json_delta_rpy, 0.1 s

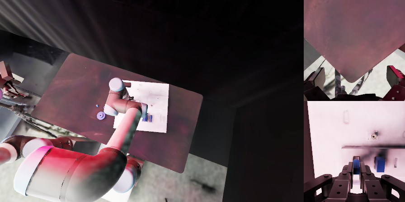R 442 -71 54, 0 0 -100, 21 -98 0, 9. L 271 440 298, 0 0 -100, -67 -75 0, 85. Camera 216 -334 976, 29 9 -95, 30 -96 0

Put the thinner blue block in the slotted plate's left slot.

{"right": {"position": {"x": 0.0, "y": 0.0, "z": -0.7}, "grip": 0.00}}
